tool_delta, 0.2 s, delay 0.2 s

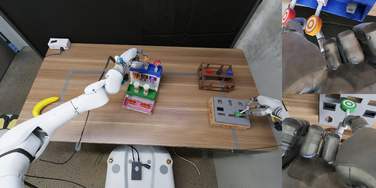R 523 692 276, -13 99 -2, -59 -9 -80, 4, tips -55 -157 225, -55 -168 225, -28 -145 132, -7 -147 129, 13 -153 122. L 35 618 522, 67 72 19, -27 -1 96, 23, tips -66 151 217, -66 182 218, -33 152 123, -12 153 120, 8 159 113. Camera 848, 0 89 46, 100 0 0

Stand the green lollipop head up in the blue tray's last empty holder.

R381536489472468500496t500500500m500500500 L494499484500499500504
